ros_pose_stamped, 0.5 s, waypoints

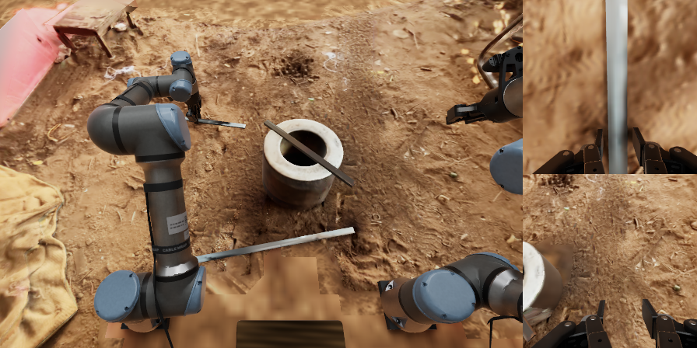R 382 -457 430, 48 -1 -88, 0 -100 2, 44. L 784 349 13, -4 1 -100, 98 -17 -4, 37. Camera -91 35 941, 52 1 -85, 0 -100 -1
right_pose: {position: {x: 0.3823, y: -0.4571, z: 0.4303}, orientation: {x: 0.968, y: 0.004, z: 0.249, w: 0.007}}
right_gripper: {position: 0.0442}
left_pose: {position: {x: 0.7839, y: 0.3491, z: 0.0132}, orientation: {x: -0.766, y: -0.643, z: 0.010, w: 0.015}}
left_gripper: {position: 0.0372}

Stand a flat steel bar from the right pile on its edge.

right_gripper: {position: 0.0444}
left_pose: {position: {x: 0.7834, y: 0.3491, z: 0.0157}, orientation: {x: -0.766, y: -0.643, z: 0.011, w: 0.016}}
